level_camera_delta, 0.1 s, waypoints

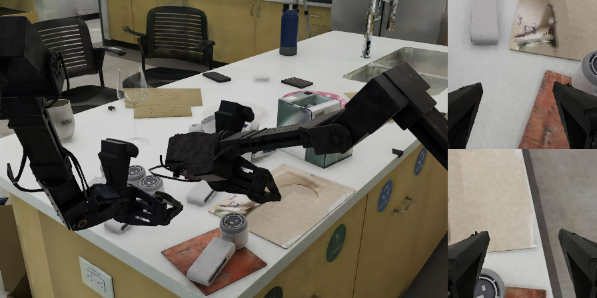R 72 448 774, 67 56 49, 66 -13 -74, 62. L -112 480 784, 56 35 75, 81 -9 -57, 62. Camera 577, 0 42 91, 100 0 0

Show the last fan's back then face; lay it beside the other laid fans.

R600470540500522498501 L560480430505499495501
